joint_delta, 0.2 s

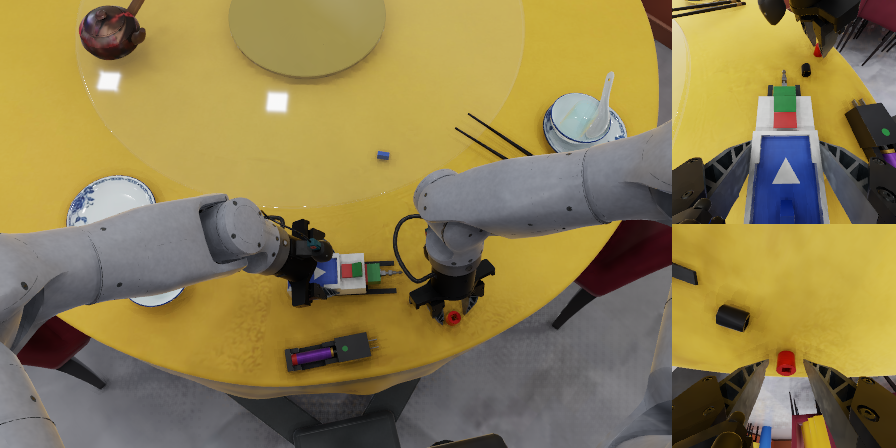R joints 0 -53 -51 -96 158 45 -43, 238 -210 17, -41 -10 -90, 22 -97 0, 41. L joints 8 -63 39 -86 -56 4 -25, 344 -20 28, -9 -58 -81, -99 15 0, 62. Camera 104 19 856, 37 -7 -93, -19 -98 0

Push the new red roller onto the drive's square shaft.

R500500500500498499500498 L500500500500500500500488
